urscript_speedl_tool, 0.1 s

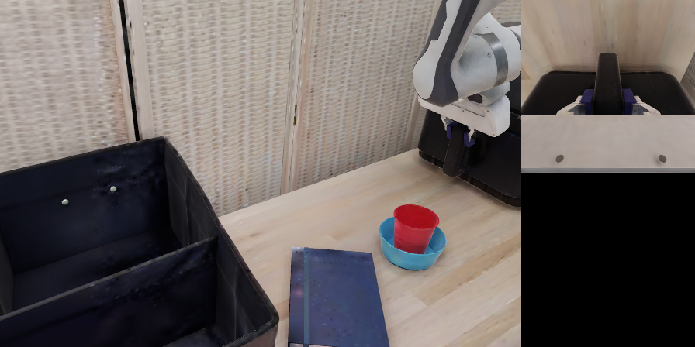R 438 422 912, 28 95 17, -51 0 86, 33. Camera 551, 1 50 87, 100 -2 0

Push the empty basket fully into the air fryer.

speedl(in_tool([0.003, 0.003, -0.001, 0.00, 0.00, 0.00]), a=5)
rq_move(167)
